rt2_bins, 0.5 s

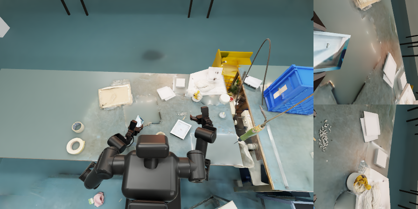R 460 -331 171, 78 21 -59, 26 -96 0, 107. L 388 150 77, 81 -25 -54, -34 -93 -9, 63. Camera -120 -34 1335, 49 2 -87, 4 -100 0

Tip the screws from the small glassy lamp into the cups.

0 128 128 128 128 128 128 0 99 85 137 138 128 88 203
